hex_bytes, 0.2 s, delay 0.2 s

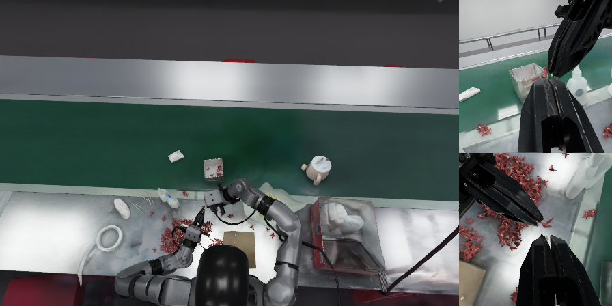R -80 889 276, -69 71 -13, -31 -13 94, 3. L -103 896 254, 33 -10 94, 94 14 -32, 1. Camera 1030, 0 87 49, 100 0 0

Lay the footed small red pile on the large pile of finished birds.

8107FF808800800800FFF800800800800800800FFF
